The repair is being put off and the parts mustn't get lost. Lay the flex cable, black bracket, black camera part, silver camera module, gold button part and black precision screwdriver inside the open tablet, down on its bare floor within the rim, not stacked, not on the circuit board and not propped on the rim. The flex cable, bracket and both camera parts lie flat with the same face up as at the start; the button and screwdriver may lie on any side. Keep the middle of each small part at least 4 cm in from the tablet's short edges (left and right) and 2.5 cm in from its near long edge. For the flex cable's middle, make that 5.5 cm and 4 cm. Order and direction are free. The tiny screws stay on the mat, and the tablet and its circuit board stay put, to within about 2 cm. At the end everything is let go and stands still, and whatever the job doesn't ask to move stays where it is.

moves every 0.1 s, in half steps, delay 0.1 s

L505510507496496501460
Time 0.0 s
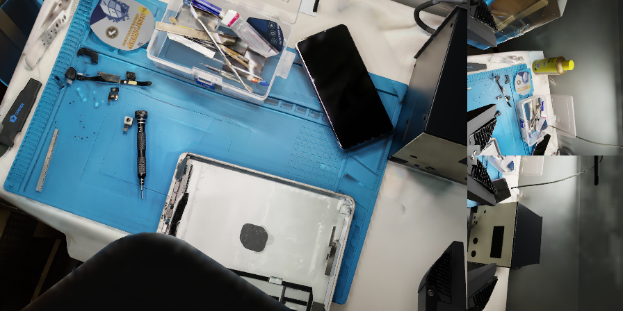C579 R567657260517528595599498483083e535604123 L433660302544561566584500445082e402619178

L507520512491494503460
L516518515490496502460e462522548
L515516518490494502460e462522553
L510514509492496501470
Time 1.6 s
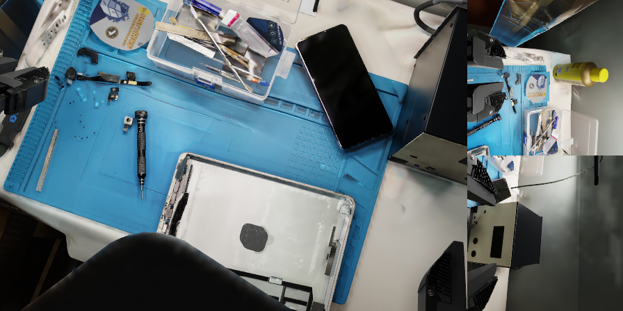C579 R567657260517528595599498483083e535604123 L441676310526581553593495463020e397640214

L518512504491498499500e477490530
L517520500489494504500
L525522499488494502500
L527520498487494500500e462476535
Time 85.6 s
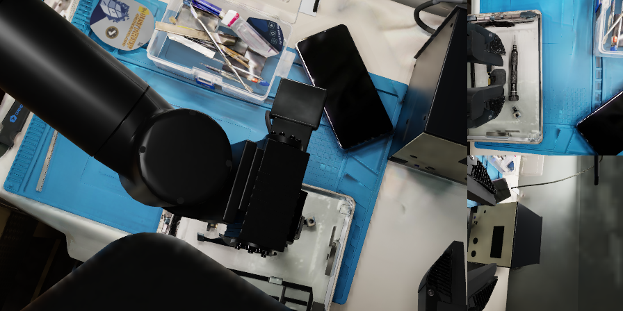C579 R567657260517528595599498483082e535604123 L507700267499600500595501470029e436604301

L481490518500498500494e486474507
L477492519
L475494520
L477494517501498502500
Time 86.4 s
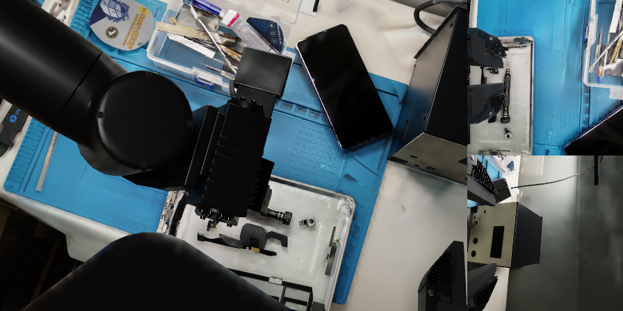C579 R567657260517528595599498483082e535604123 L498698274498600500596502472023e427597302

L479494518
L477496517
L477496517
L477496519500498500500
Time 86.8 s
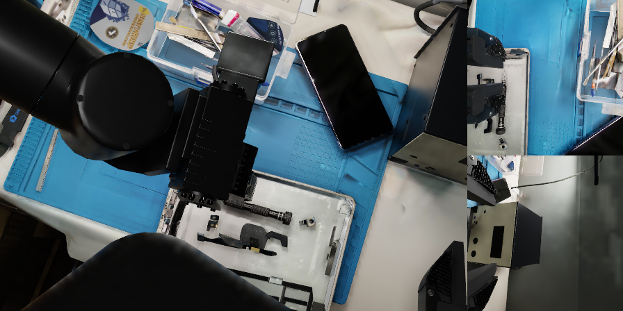C579 R567657260517528595599498483082e535604123 L494697278497600501596503473023e422595302

L477496519
L477496519501498502500
L477496519
L479498518
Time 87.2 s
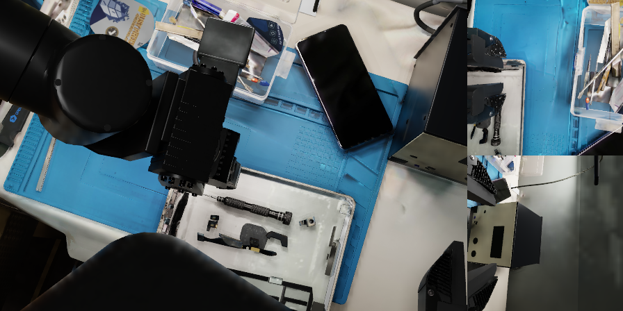C579 R567657260517528595599498483082e535604123 L489697281497600501596503473023e417593301

L478498521500496500500
L477498524
L477498524
L476500522503498501500
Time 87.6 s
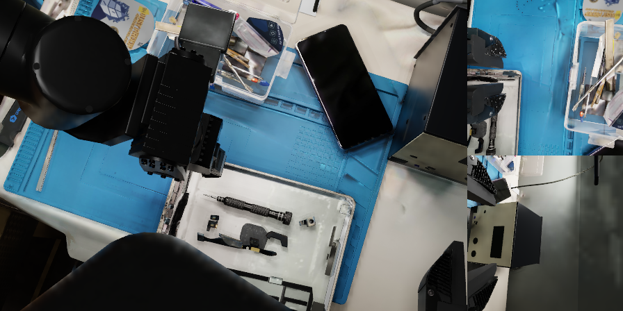C579 R567657260517528595599498483082e535604123 L485697285496600500597504475023e413591300

L477500524
L476498522
L477498524501498502500e474502488
L479498523e477504489
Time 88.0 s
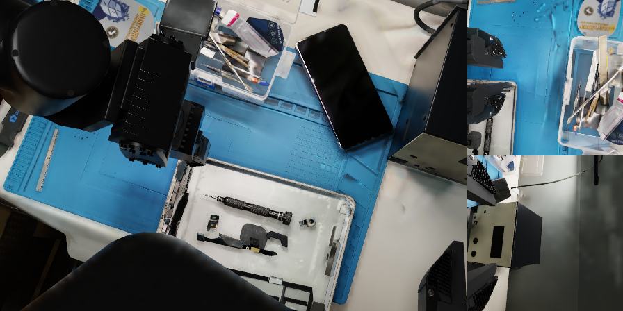C579 R567657260517528595599498483082e535604123 L480696289495600501597505475023e409589298

L480500520500496500500
L480500520
L479500523
L477500524503498501500
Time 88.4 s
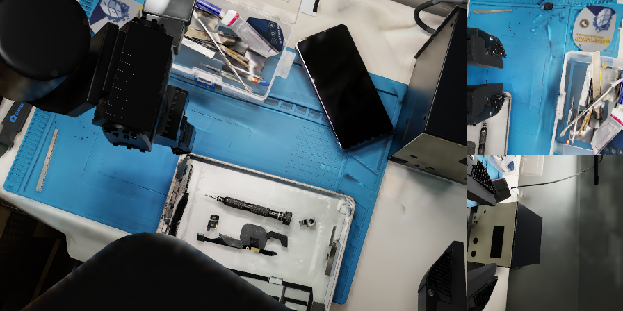C579 R567657260517528595599498483082e535604123 L475697292495600501597505477023e404589296

L475500524
L477500524
L477500524501496502500
L479498523
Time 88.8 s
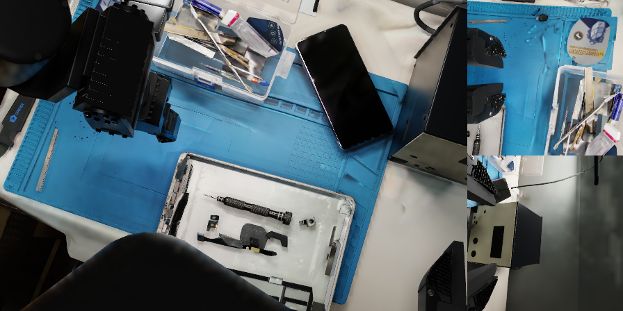C579 R567657260517528595599498483082e535604123 L471697296494600501597506478023e401588295

L477500519
L478500521
L476502522
L477500524501498502500e482506487
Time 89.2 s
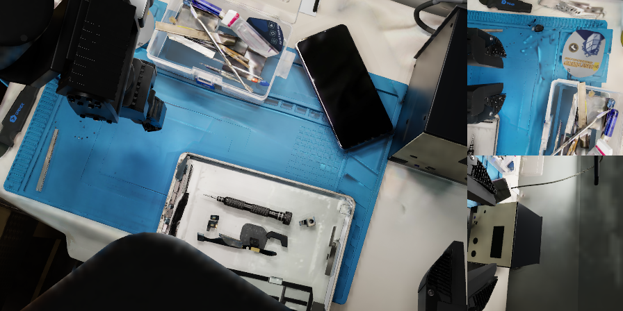C579 R567657260517528595599498483082e535604123 L466697300494600501597507479023e398587293

L476500522e482506487
L478502521502496499500
L478502521
L478502521
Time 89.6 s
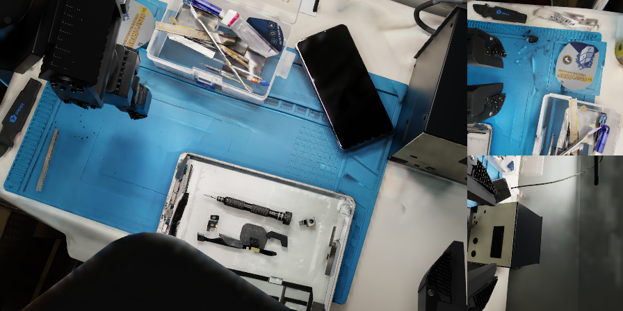C579 R567657260517528595599498483082e535604123 L462697303493600501598507480023e395588291

L479502523501498502500
L477502524
L476502522
L476502522501496502500
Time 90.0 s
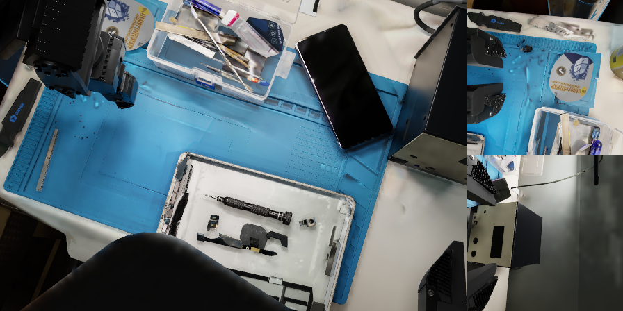C579 R567657260517528595599498483082e535604123 L457698307492600501598508481023e394587290

L476502522
L477502519
L477502519
L483500517
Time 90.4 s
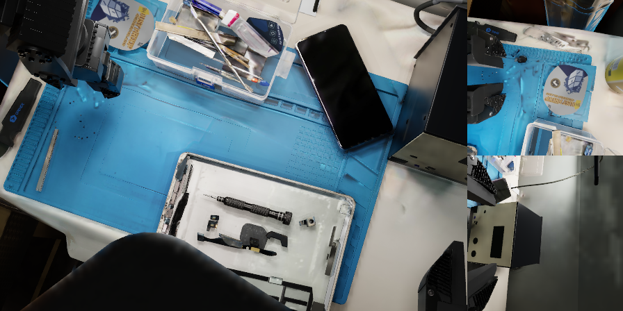C579 R567657260517528595599498483082e535604123 L453699311491600501598509482023e393587289

L485502516
L487502516502498499500
L484502514
L487502511501498502500
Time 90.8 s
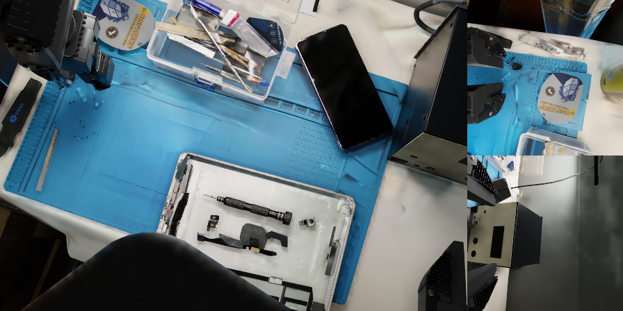C579 R567657260517528595599498483082e535604123 L450699313491600502598509483023e392586289

L487502511
L491502510e496508495
L493502509e496508495
L493502509
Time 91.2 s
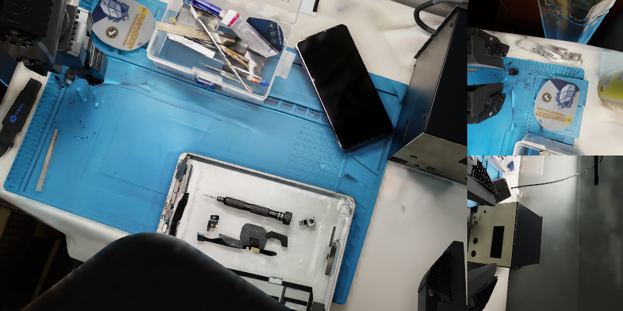C579 R567657260517528595599498483082e535604123 L447700315490600502598510483023e391587288

L493502509
L491500510
L492500507
L493502509
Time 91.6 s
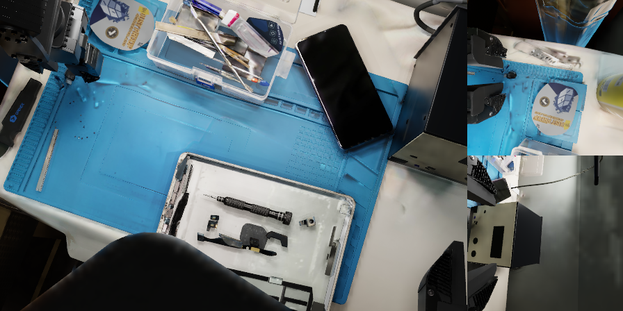C579 R567657260517528595599498483082e535604123 L446700316490600501598510483023e391587288

L495504508500498500500
L492504507
L493504505
L493506505
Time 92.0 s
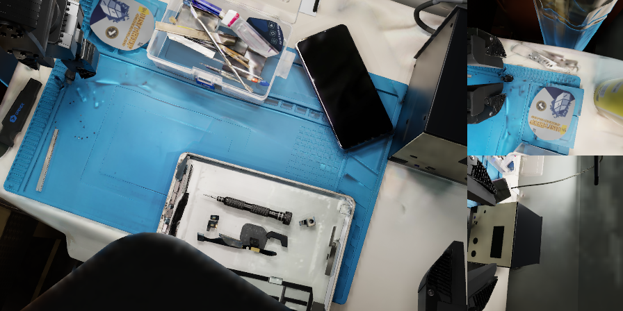C579 R567657260517528595599498483082e535604123 L445701318490600501598510484023e391587288

L494506507
L497504503
hold
hold
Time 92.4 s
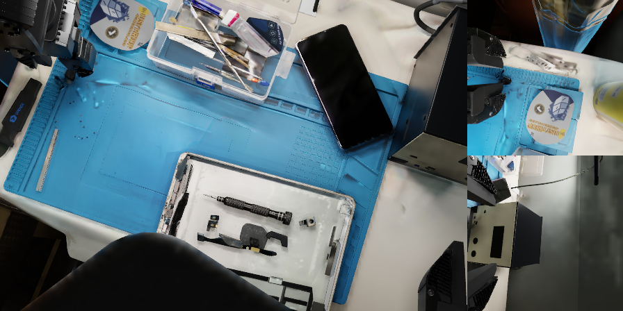C579 R567657260517528595599498483082e535604123 L444702318490600501598510484023e391587288

hold
L503504501
L505508502
L507510502
L506510500
L506510500
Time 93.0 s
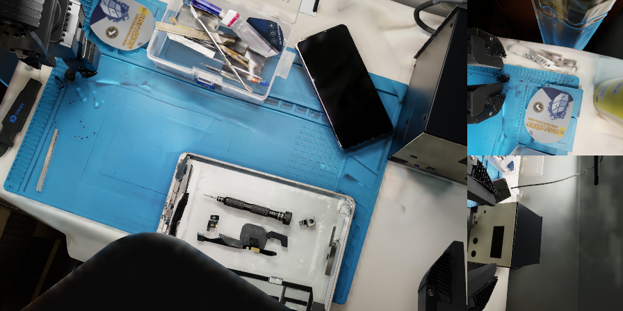C579 R567657260517528595599498483082e535604123 L445703318490600501598510484023e392588289

L503506501
L501506502
L501508502
L500510500
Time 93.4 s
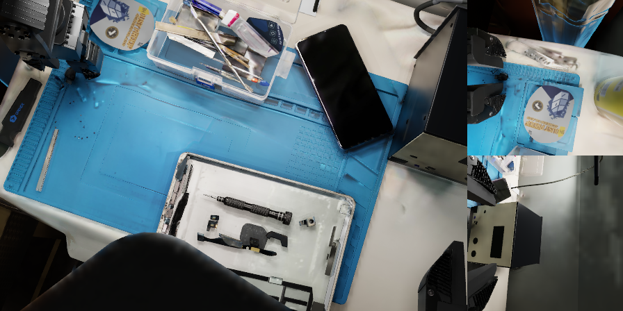C579 R567657260517528595599498483082e535604123 L445705318490600501598510484023e393589289

L500510500
L500510500
L501508502
L501508502
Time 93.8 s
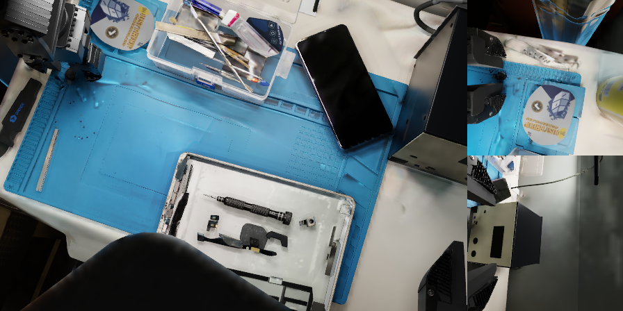C579 R567657260517528595599498483082e535604123 L445707318490600501598510484023e394589290

L499508503
L498508501
L500504500503500501495
L500502500502500499495
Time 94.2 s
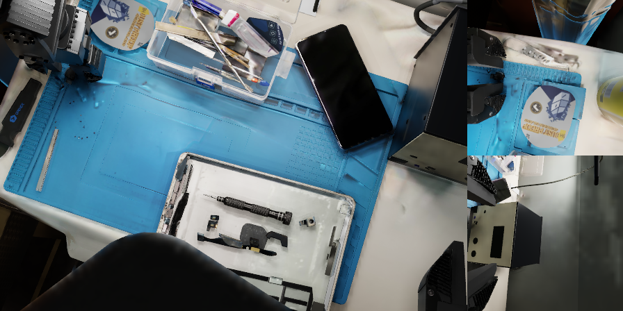C579 R567657260517528595599498483082e535604123 L445708319490600502598510484023e394590290

L501500497500500500495
L499500498500500500495
L500500500500500500495
L502500499500500500495
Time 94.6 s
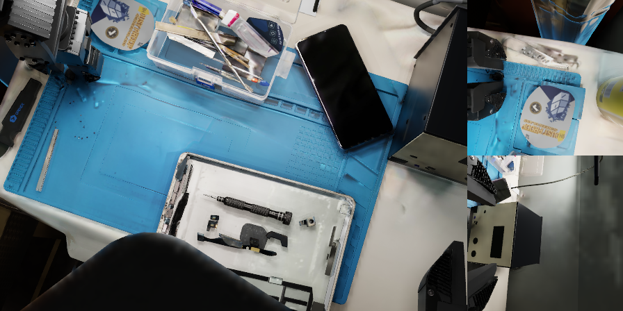C579 R567657260517528595599498483082e535604123 L445708319490599502598510484017e394590290

L502500499500500500495
L502500499500500500495
L502500499500500500495
L502500499500500500495
